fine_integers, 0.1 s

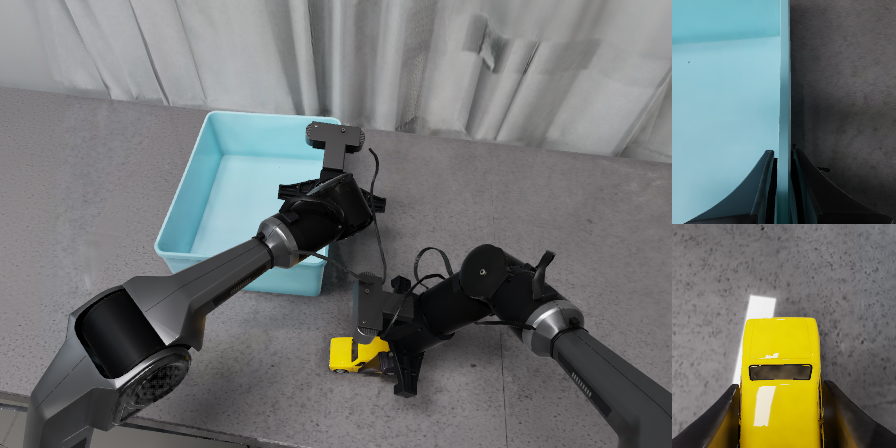R 269 -27 25, -8 57 -82, 99 12 -1, 44. L 504 66 66, 68 16 -72, 10 -99 -12, 4. Camera 3 -29 636, 62 11 -78, 17 -99 0
26946,-2741,2469,-17500,-19610,-5383,4367,50398,6610,6556,-27780,-743,-11076,423

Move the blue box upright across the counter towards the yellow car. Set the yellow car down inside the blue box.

26844,-2934,1862,-17571,-19659,-5156,2542,50479,6424,6741,-27864,-726,-11100,0
